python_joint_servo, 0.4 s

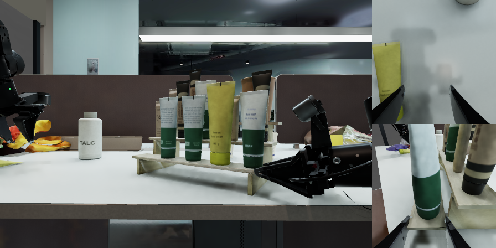R joints 8 120 18 89 -49 -10, 317 -134 39, 54 83 -17, 84 -55 -1, 49. L joints 16 119 99 -47 9 22, 481 415 77, 39 -5 -92, -13 -99 0, 57. Camera -38 -5 116, 100 2 0, 2 -100 0
right.servo_j([0.143, 2.089, 0.315, 1.558, -0.863, -0.181])
right.gripper.move(0.049)
left.servo_j([0.272, 2.070, 1.735, -0.819, 0.156, 0.382])
left.gripper.move(0.057)

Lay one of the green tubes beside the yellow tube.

right.gripper.move(0.042)
left.servo_j([0.178, 1.845, 1.430, -0.592, 0.214, 0.356])
